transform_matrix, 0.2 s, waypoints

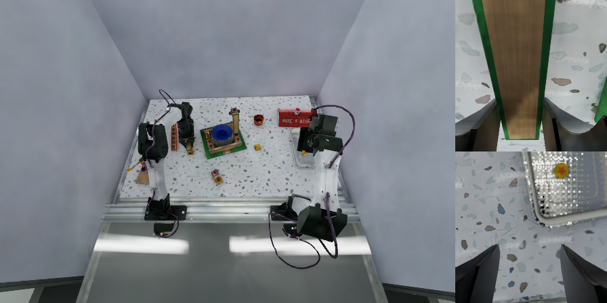R 244 -357 206, 64 -9 -77, -13 -99 1, 51. L 372 225 40, -1 2 -100, 16 -99 -2, 32. Camera -208 -47 932, 51 5 -86, 1 -100 -5
right matrix: 0.759 -0.134 0.637 0.244 -0.095 -0.991 -0.095 -0.357 0.644 0.012 -0.765 0.206; gripper: 0.051
left matrix: 0.987 0.161 -0.009 0.372 0.161 -0.987 0.019 0.225 -0.005 -0.020 -1.000 0.040; gripper: 0.032

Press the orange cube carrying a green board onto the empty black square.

right gripper: 0.052
left matrix: 0.987 0.161 0.011 0.377 0.161 -0.987 0.017 0.225 0.013 -0.015 -1.000 0.040; gripper: 0.001
